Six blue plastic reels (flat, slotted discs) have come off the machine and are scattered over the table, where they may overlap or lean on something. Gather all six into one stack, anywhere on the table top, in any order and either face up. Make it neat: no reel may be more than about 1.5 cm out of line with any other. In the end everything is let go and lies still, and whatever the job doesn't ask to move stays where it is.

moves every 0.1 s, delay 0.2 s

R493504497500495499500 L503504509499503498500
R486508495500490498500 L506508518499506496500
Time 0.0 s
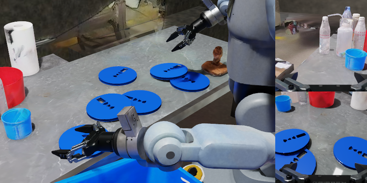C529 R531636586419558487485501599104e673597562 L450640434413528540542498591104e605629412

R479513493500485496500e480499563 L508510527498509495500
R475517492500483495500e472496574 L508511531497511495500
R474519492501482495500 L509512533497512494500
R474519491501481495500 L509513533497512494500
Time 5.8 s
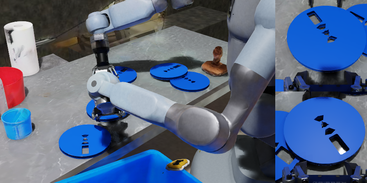C529 R469680560515583446401509486071e543585599 L475681517499579561599491514071e544616412

R501500494 L501500508
R502500495 L500499507
R502501496 L499497506
R502501495e498493502 L500495508
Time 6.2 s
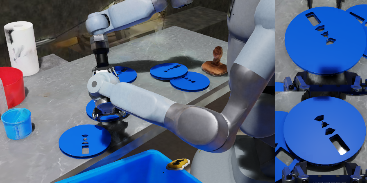C529 R469680559515583447401509487071e542584599 L475682519499579561599491514071e544617413

R503499495e497491502 L500494507
R503497496 L500493507
R502494495 L500490506
R501492495 L499487506
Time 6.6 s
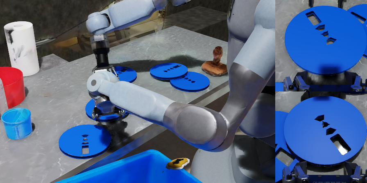C529 R469680559515584447401509487071e542582601 L475682519499580560599490514071e543616413

R501488494 L499483505
R500484494 L498480504
R501489494e498490503 L499485505
R501495494e497493501 L499491505
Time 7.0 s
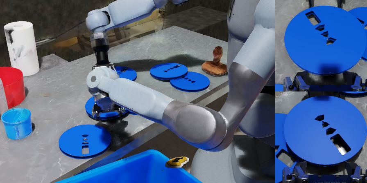C529 R469676559515584448401510487071e543580602 L475678519499580560599490514071e543616413

R502500495 L500495505
R502500494 L500495505
R502500494 L500496505
R502500494 L500496505
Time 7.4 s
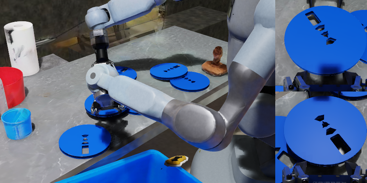C529 R469675559515584447401509487071e544577605 L475676519499580560599490514072e543615412

R502499495 L500496504
R502499495 L500496504
R502500495 L500496504
R501500495 L500497504
R501500495 L500497504
R501500495 L500497504
R502499495 L500497504
R502499495 L500497504
R502499495 L500497504
R501500495 L500497504
R512499499498500500500 L511496508
R523498503498500501500 L522496513500501502500
R533499506498499501500 L532498516502503503500
R522499499498498501500 L523500509499500501500
R523499500498498501500 L524499510497499501500e449435466
R524498498497498502500 L523497507495500503500e455442477
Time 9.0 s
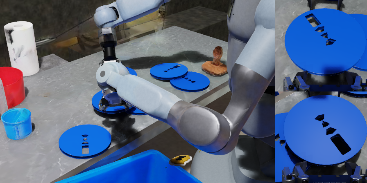C529 R478675565513584447401508488071e552576612 L484676524498578563599491513072e541611408

R532501501497498502500 L532499511496502504500e473464490
R534503502497498502500e528492520 L533502512498503504500
R533503504498499502500e526492517 L532501514500502503500
R521502500 L520500510
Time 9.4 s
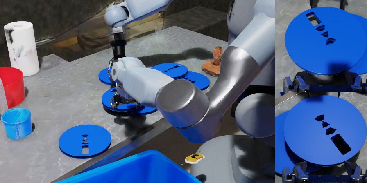C529 R488675568510583445401504488071e561574619 L494676528495581558599496514072e530597401

R517504498 L516501508e491491503
R515505499498498501500 L514503509500501501500e490491505
R516506500 L514502510
R514505500 L513501510501501502500
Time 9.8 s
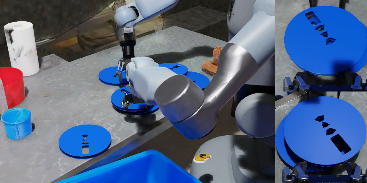C529 R495677570509582444401502487071e568572624 L501678530494582557599497515072e528595402

R512504499499499501500 L511500508e492493505
R509503497 L509500507e488487505
R504502498 L503499504
R502502499 L501500502
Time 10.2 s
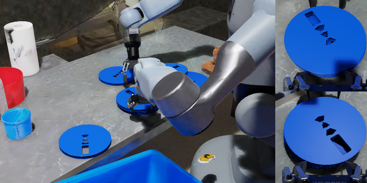C529 R499678572508582444401501487071e572572625 L505679531493582557599498515072e526593403

R501503501 L501501501e491488502
R501504502 L501503498e489484502
R500504502 L499504496
R500503503 L500504496
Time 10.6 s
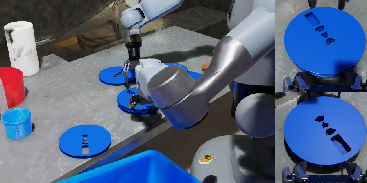C529 R499679572508582443401501486071e572572625 L506679532493581559599499514072e523589403

R500502503 L500504497
R500501503 L500503497e495493502
R500501503 L500503497e495493502
R501501503 L499502497
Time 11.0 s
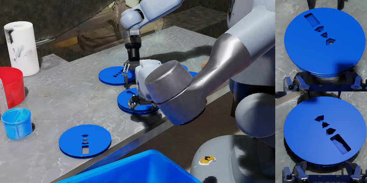C529 R499680572509582443401501486071e571573625 L506680531493580559599499514072e522587403

R501501503 L500503498
R500501503 L500503498
R500501502 L500502498
L500502498
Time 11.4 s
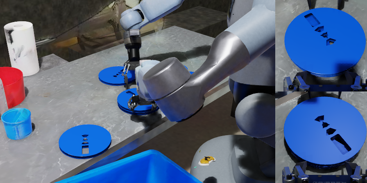C529 R499680572509582443401501486071e571573625 L506680531493581559599499514072e521586404

hold
hold
hold
hold
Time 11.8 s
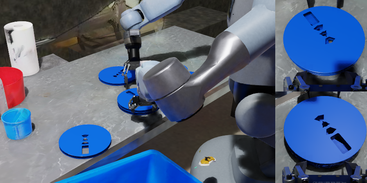C529 R499680572509582443401501486071e571573625 L506680531493581559599499513072e521585403

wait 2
R497491496500501500533 L495499495500501500533
R494482492499501500533 L491498489500502500533
R487480482498501500524 L481496479500502501523
R483485477499502500507 L477496473500502500507e496474486
R487490478499502500500 L478497475500501500500e496475489
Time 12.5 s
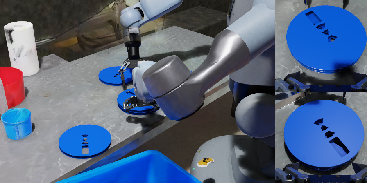C529 R497676570508581443401502488102e571572625 L503679527495580559599499511103e521582401

R486492478498502501500 L478497474500502501500
R484494477499502501500 L479497472500503501500
R482494473499502501500 L474497469500503501500
R488495482 L482498481
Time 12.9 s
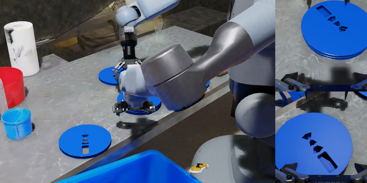C529 R492673561506581442400502492103e568573623 L495678517497580560600498507103e520574396

R488497483498502500500e494509494 L482499480500501501500
R484499479498503500500e492511492 L482497476501503500500
R483500473499503500500 L473498468500502500500
R489500484 L481499479
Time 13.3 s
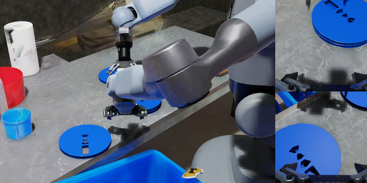C529 R486672553504580440400501494103e564575621 L488676508500579562600498503103e522570393

R489499484499502501500 L483499480500501501500
R484500479498503501500 L482498476501503500500
R482500472498502500500 L473499467500502500500
R489501483 L481500478e504501495
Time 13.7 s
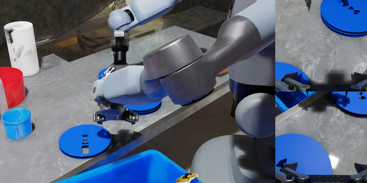C529 R481673545502579439400501498103e560578618 L481675499502578563600498499103e523568390

R488501484499502500500 L482500479500501501500e504503496
R483502480499504501500 L482500477501503500500
R481502471498503501500 L474501468500502500500
R489501482e493511489 L481501479
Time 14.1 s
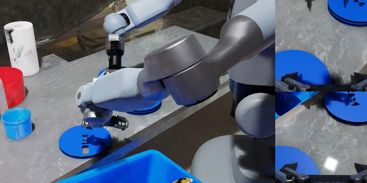C529 R476674537500579439400501501103e556581613 L474675490504577563600498495103e524567389

R488503483499502500500e493512488 L481502480500501501500
R483505478499504500500 L482502476501503500500
R481506470499503500500 L475504468500502500500
R488503482 L484504480
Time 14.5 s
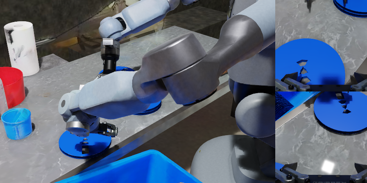C529 R470675528498578437400501505103e552584608 L466675481506577564600499492103e523567389

R487504484499503500500 L486506483500501500500e499510505
R484506481499504500500 L488508483500503500500e498512508
R486506476 L483509480500501500500
R488505482498502500500 L487507484
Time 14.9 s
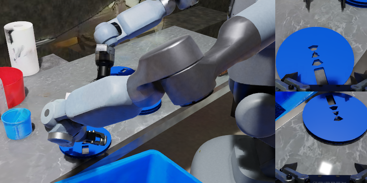C529 R465678520495578437400501508103e547587602 L459676472508576564599499489103e522569391

R491503491e497508491 L492505490
R494504493 L496506494500501500500
R494504491500501500500 L498507497
R495503491 L498508498
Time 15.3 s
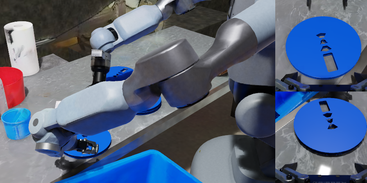C529 R461680515494577436401501510103e545590597 L455678467508576564599500488103e521571394

R495503494500501500500 L499507498
R495503496 L499506499
R496503495 L500505498
R496502495499501500500 L500505498
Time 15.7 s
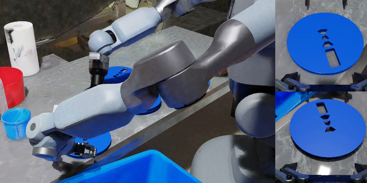C529 R460681512494577436401501511103e543591594 L454681466508577564599500488103e520573396

R496502495 L500505499
R497502496 L500504500
R498500496 L501502501
R499499498 L501502501
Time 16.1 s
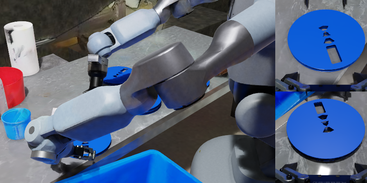C529 R459682511493576436401501512103e542592593 L453682465508577564599500488103e520574397

R499499499 L502501501
R499499499 L502501502
L502501502
L502501501
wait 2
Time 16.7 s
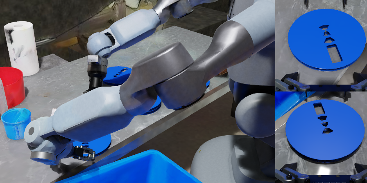C529 R458682510493576436401501512103e542592592 L453682465508577564599499488103e520574397

hold
R500502498500500500467 L501501502501501499467
R500504497500500500467 L502502504502502499467
R500503496500500500476 L500502504501500500476
R500502496500500500493 L499502503500499500493
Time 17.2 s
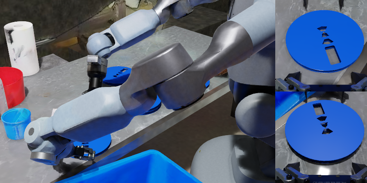C529 R458683509493576435401501512077e542592592 L454682467510575565599499486078e520575398

R500501495 L500499504
R500501494 L500499504
R500500494 L501497506
R500500493 L502495507
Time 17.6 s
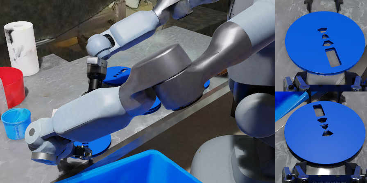C529 R458683508493576436401501512071e542593591 L454683467510575565599498487071e519575398

R500498494 L501494506
R500496494 L501493506
R501490494 L502489506
R501485494 L502485506
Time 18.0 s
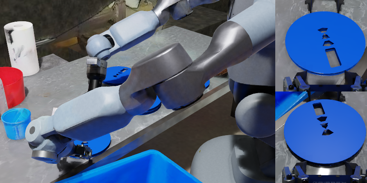C529 R458683508493577436401502513071e542593591 L454682467509576564599498488072e520574397

R499477494 L501478506
R499471493 L501474505
R499479493 L501481505
R500489493 L501491506
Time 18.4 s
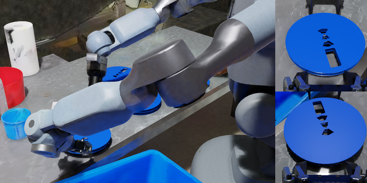C529 R458677508493577437401502513071e542591593 L454675468509576564599498488072e520572395

R501495494 L502497506
R501496494 L502498506
R501496494 L502498506
R501496494 L502498506
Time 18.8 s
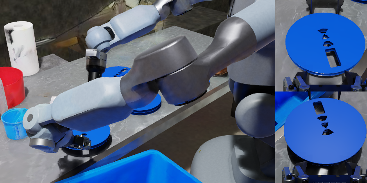C529 R458675508493577436401501513071e542590595 L454674467509576564599498488072e521570394

R501496495 L502498505
R501496495 L502498505
R501496495 L502498506
R501497495 L502498506
R500497494 L501498505
R500497494 L501498505
R500497494 L501498505
R508496504 L509498515
R515496514 L516499525
R520497522 L522498532
R522497522 L524497533
R520496519 L522497530
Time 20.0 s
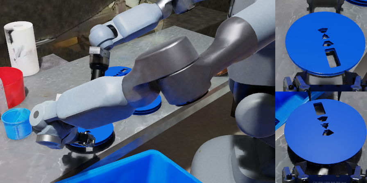C529 R462675515493577436401501513071e547589600 L458674474509576565599498488072e521569393

R521496519 L523496530
R522495521 L524496531
R523495523 L525496533e503506498
R523495522e526499518 L525496533e503508499
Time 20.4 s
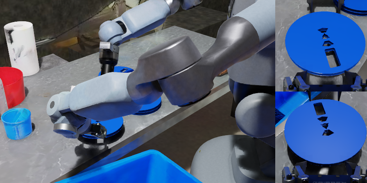C529 R470675526492577436401501513071e555587609 L466674486509576564599498488072e522569392

R523496523e526500517 L525496533
R523497523 L525496533
R523497524 L525496534
R524497525 L525496535
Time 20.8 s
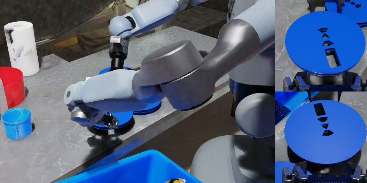C529 R479674538492576436401501513071e565585617 L475673497509576564599499488072e522571392

R523497524 L525497534
R523498524 L525497534
R524499524 L525497534e499513508
R524499524 L525497534e499515509
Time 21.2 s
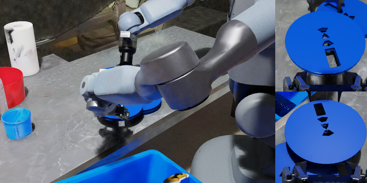C529 R488673550492577436401501513071e575581623 L483673509509576564599499488072e521574395

R524500524e524495509 L525499534
R523501523e523496507 L525500533
R521503521 L523500531
R514502512 L516498522
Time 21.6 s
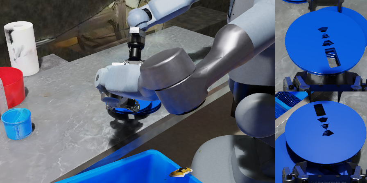C529 R496673562492576436401501513071e583578627 L492674521509576564599499488072e521578398

R511502508 L513500518
R511503508 L512501517
R511504509 L513501518
R509503506 L511501515
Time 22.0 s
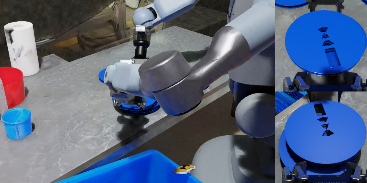C529 R501675568492577436401501513071e588576628 L497675528509576564599499488072e520581402

R508502504 L509500513
R506502501 L507499510
R504502500 L504500506
R503502500 L503501502
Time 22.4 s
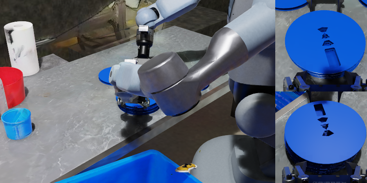C529 R504676572492577436401501513071e590575629 L499676531509576564599499487072e519582404

R502503500 L502502500
R502503501 L501504498
R502503502 L500505496
R502503502 L500505495
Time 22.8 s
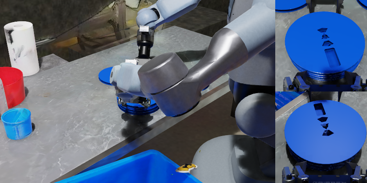C529 R504677572493576436401501512071e590575629 L500676532510575565599499487072e519583404

R502502501 L499504496
R502502500 L498503496
R502501500 L498503497
R502501500 L498503497
